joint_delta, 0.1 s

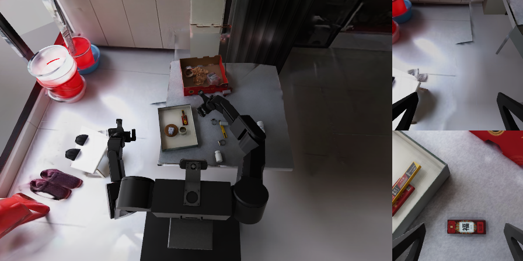R joints -62 12 68 -44 -57 20 49, 632 -40 67, 33 39 -86, 76 -65 0, 95. L joints 2 -23 20 102 26 -13 -59, 432 408 100, 78 3 -62, 2 -100 -3, 99. Camera -160 -11 1255, 47 1 -88, 4 -100 1

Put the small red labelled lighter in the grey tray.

R516496504517508497483501 L500500500500500500500499
